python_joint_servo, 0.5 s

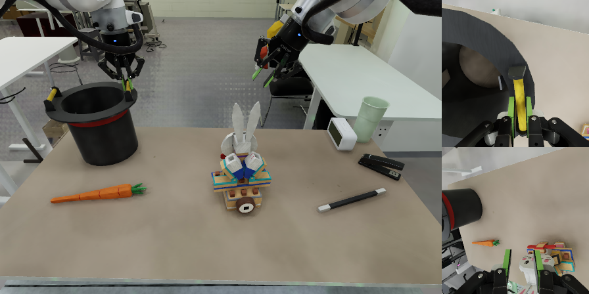R joints 10 3 9 -102 30 117 21, 576 -111 294, 9 49 -87, -16 -85 -50, 30. L joints 9 22 -23 -78 8 99 -26, 661 292 231, 0 -1 -100, 27 -96 1, 12. Camera -64 7 562, 78 -1 -62, -1 -100 1
right.servo_j([0.167, 0.056, 0.164, -1.773, 0.517, 2.049, 0.363])
right.gripper.move(0.030)
left.servo_j([0.163, 0.384, -0.409, -1.362, 0.142, 1.725, -0.456])
left.gripper.move(0.012)

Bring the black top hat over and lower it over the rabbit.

left.servo_j([0.163, 0.373, -0.429, -1.376, 0.138, 1.727, -0.400])
left.gripper.move(0.000)
